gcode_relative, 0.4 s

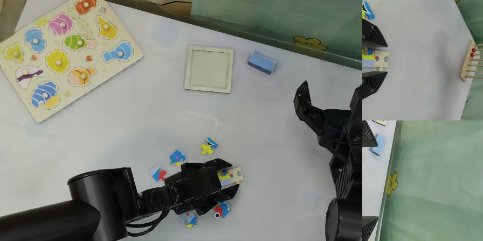R 477 -220 157, 80 12 -59, 16 -99 0, 103. L 254 -73 36, 41 -62 -67, -84 -55 0, 40. Camera 168 13 1033, 18 4 -98, 24 -97 0

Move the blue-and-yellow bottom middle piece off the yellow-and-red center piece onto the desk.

T2 G91 G1 X0.3 Y1.1 Z-3.7 A-0.1 B0.1 C-0.9 S39.5
